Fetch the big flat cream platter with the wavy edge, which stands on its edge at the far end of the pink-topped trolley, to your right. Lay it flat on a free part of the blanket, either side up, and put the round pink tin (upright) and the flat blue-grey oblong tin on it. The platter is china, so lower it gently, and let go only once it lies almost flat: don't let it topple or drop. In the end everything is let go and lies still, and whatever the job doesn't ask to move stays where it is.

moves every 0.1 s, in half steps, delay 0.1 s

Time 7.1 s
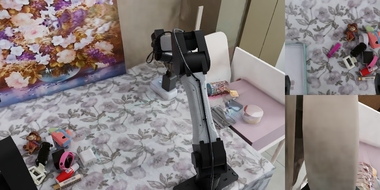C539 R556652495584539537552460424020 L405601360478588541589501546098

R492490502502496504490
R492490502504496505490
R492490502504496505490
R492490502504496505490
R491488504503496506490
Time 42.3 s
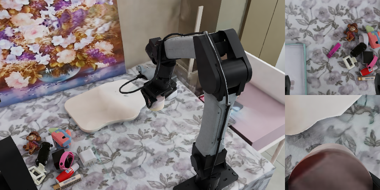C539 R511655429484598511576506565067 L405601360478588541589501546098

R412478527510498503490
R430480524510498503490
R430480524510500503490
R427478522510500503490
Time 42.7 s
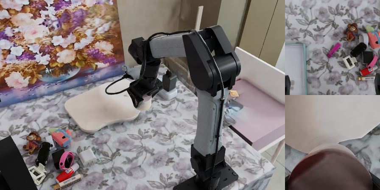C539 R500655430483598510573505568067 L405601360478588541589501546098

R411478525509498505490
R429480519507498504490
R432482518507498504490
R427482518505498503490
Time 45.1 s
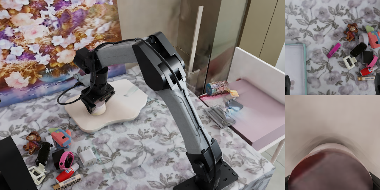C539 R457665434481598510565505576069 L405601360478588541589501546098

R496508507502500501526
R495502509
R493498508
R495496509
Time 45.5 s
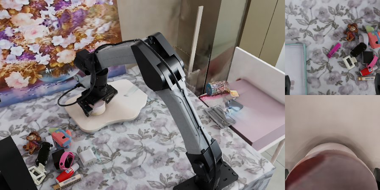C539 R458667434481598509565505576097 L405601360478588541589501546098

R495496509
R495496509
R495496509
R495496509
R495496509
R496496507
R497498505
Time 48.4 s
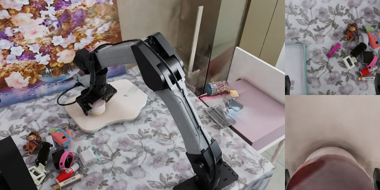C539 R457666435481598510565505576097 L405601360478588541589501546098

R554418487502502501500
R576422493505502503500
R595440496505504503500
R577464499
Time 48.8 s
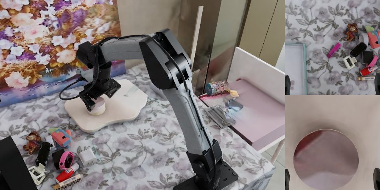C539 R463658433481598511565504575097 L405601360478588541589501546098

R573480501502502501494
R574486500502500504494
R591486495
R572474503504500505500
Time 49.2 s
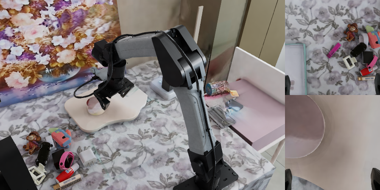C539 R476658433484598510568503573091 L405601360478588541589501546098

R566470506507498509500
R566476502505498507500
R583484493501498505500
R568482498501498505500
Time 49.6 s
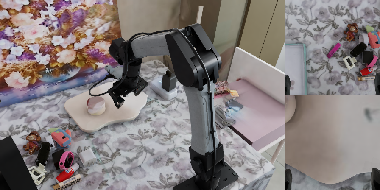C539 R488657434484598512569503572091 L405601360478588541589501546098

R567480497503498506493
R569482494503496506493
R582484490503496506500
R568484496503498506500
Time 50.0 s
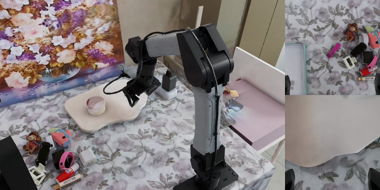C539 R500656435484598512571503571085 L405601360478588541589501546098

R565484496503496506500
R566486495503494506500
R578488490500496507500
R566486490501496505500
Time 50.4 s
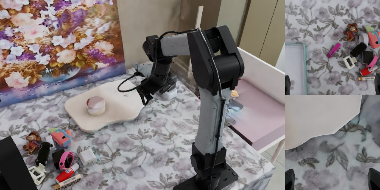C539 R512656436484598513572503569085 L405601360478588541589501546098

R564486489501496505493
R566488486501494505493
R579490484499494506500
R565490485500496504500
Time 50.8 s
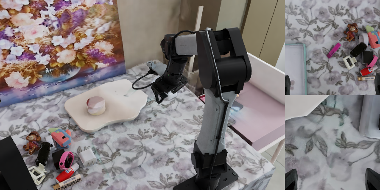C539 R527655438484597515574502568078 L405601360478588541589501546098

R561490483500494504500
R562492481499492506500
R576492482499494506500
R561492483499496506500
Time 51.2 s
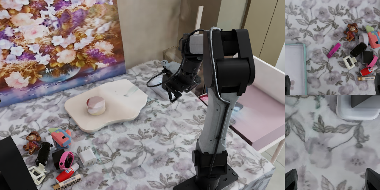C539 R539655439484597516575502566078 L405601360478588541589501546098

R556492484499494506495
R557494485499492506495
R571494490499494506500
R557494494499496506500
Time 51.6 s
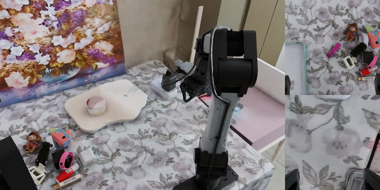C539 R550655439484597516575502566074 L405601360478588541589501546098

R553498496499494506500
R556500496498494508500
R569500497498496508500
R556498496498496508500
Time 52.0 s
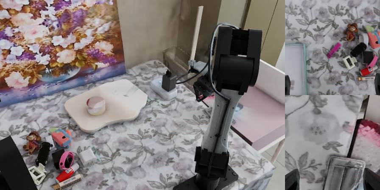C539 R562655440484597516576502565074 L405601360478588541589501546098

R551498495498494508500
R554498495498494508500
R564500498498496508500
R552500494498498508500
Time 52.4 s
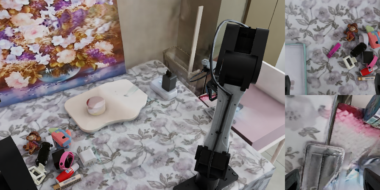C539 R574656442485598516577502564074 L405601360478588541589501546098

R548500493498496508500
R543500493499496509500
R544500496499496509500
R539500493499498509500
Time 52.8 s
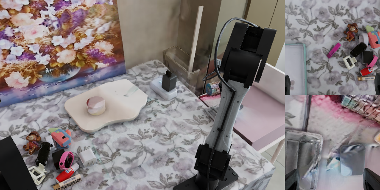C539 R585657443485598516577501563074 L405601360478588541589501546098

R526500492498496511500
R516498493498496511500
R511498493498496511500
R508498491498498511500
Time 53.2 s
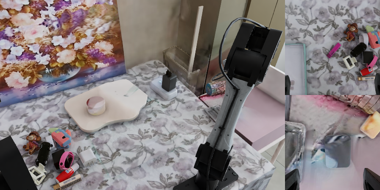C539 R593658444485598516577501563074 L405601360478588541589501546098

R505498491498498511500
R502498489498498511500
R502498489498498511500
R502498489498500511500
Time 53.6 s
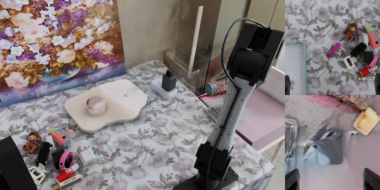C539 R596658444485598516577501564074 L405601360478588541589501546098

R501498491499500509500
R496498491499500509500
R490496489499500509500
R489496491498500511500
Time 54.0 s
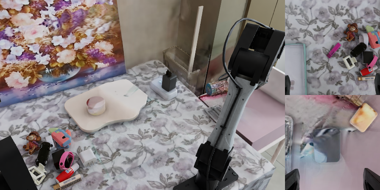C539 R597658444485598516577501563074 L405601360478588541589501546098

R489496491498500511500
R489496491499500509500
R488498488498500511500
R488498488498500511500
R486498487498500511500
R487498490499500509500
R487498490499500509500
R488498488499500509500
R486498487498500511500
R486498487497500510500
R486498487497498510500
R485498489498500511500
R487498490499500509500
R487498490499500509500
R488498488499500509500
R486498487498500511500
R486498487498500511500
R486498487498500511500
R486498487499500509500
R486498487499500509500
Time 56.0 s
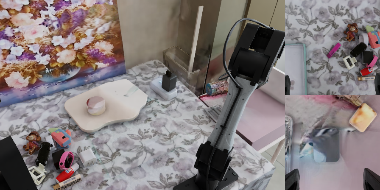C539 R597658444485598516577501564074 L405601360478588541589501546098

R487498490498500508500
R487498490498500508500
R487498490498500508500
R489498491499500506500
